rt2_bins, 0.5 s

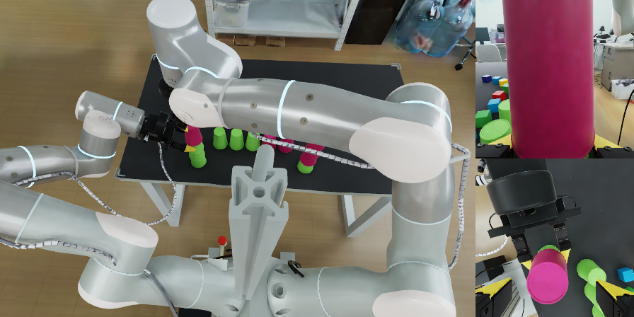R 456 232 256, 4 12 -99, 94 -33 -1, 72. L 452 240 134, -9 -94 -34, -100 9 1, 53. Camera -90 49 962, 50 3 -86, 6 -100 0

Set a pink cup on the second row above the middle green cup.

0 129 129 128 129 127 128 38 128 128 128 128 128 128 113
